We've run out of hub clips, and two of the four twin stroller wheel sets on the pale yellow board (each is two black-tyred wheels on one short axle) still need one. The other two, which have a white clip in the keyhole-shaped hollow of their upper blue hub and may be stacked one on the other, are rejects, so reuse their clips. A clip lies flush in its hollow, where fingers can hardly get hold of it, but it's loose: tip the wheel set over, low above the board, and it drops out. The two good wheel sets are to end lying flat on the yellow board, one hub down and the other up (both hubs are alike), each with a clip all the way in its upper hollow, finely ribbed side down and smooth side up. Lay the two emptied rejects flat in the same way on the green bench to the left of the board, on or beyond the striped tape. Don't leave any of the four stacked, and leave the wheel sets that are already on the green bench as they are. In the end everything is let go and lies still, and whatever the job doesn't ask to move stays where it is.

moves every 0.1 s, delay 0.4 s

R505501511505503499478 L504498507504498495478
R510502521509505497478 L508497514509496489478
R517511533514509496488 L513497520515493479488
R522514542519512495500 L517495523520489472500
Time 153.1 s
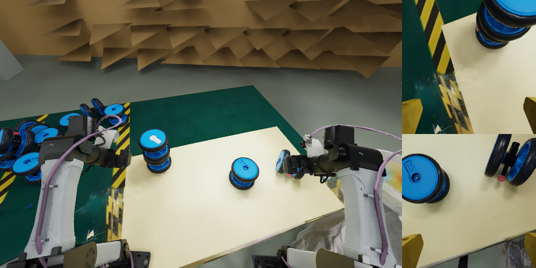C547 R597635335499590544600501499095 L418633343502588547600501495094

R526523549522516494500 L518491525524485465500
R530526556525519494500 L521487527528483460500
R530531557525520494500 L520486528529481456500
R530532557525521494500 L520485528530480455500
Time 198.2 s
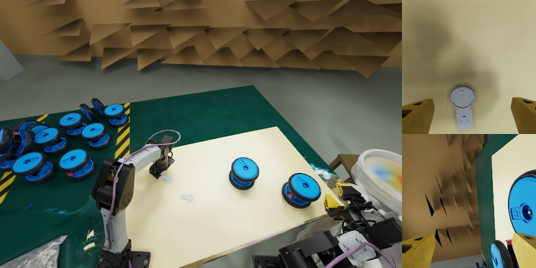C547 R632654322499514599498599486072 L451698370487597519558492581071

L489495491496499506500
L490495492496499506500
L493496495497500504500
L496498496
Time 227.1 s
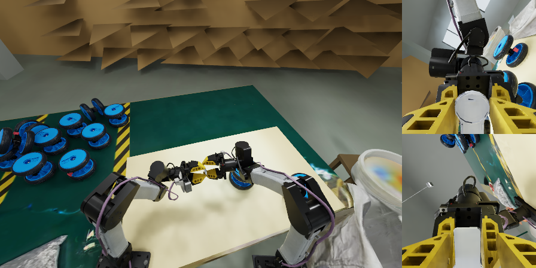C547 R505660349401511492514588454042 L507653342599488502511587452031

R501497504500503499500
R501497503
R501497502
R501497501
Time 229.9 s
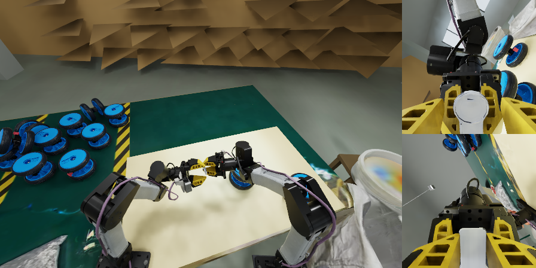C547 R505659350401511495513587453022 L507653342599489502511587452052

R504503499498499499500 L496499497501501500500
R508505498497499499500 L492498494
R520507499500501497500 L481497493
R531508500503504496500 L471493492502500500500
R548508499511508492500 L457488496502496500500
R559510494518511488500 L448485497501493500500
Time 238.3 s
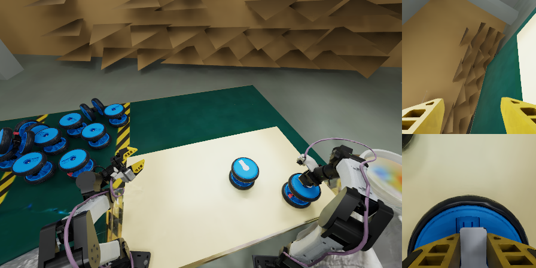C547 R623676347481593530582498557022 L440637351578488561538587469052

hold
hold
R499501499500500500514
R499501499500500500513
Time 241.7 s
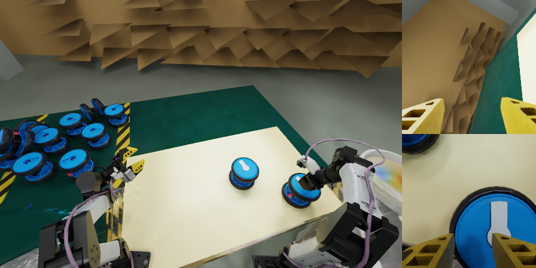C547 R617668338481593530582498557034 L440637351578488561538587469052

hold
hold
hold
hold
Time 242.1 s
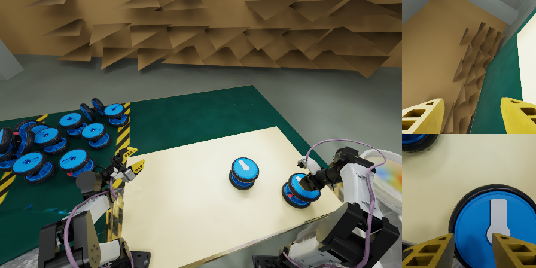C547 R617668338481594530582498557034 L440637351578488561538587469052

hold
hold
hold
hold
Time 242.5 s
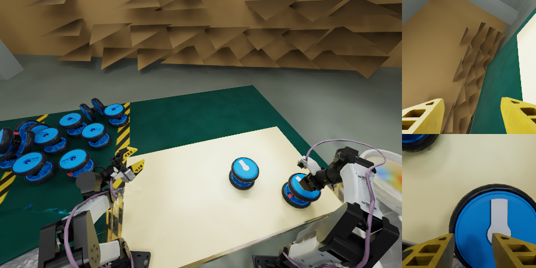C547 R617668338481594530582498557034 L440637351578488561538587469052

hold
hold
hold
hold
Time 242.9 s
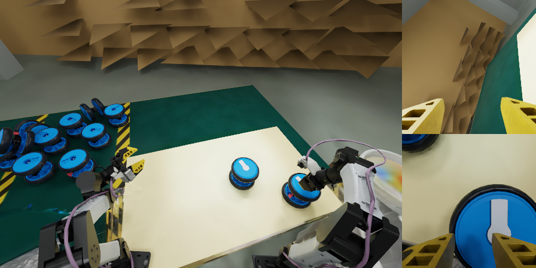C547 R617668338481593530582498557034 L440637351578488561538587469052

done
